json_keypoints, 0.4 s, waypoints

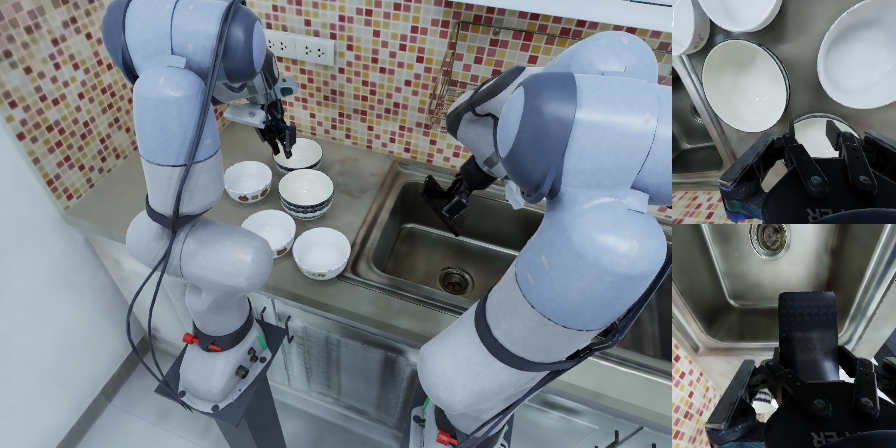R 441 -100 157, 1 42 -91, -100 0 -1, 74. L 511 370 134, -1 -19 -98, 25 95 -19, 45. Camera -364 -148 903, 64 26 -73, 37 -93 -1
{"right": {"points": [439.9, -151.2, 265.8, 488.1, -100.3, 157.7, 394.0, -100.3, 156.7]}, "left": {"points": [512.8, 392.9, 251.8, 519.0, 400.3, 127.9, 503.1, 338.8, 140.3]}}

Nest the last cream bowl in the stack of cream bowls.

{"right": {"points": [440.0, -151.1, 265.7, 468.2, -100.1, 157.3, 414.1, -100.0, 156.8]}, "left": {"points": [620.6, 466.6, 223.5, 622.3, 473.8, 99.4, 606.3, 412.5, 112.5]}}
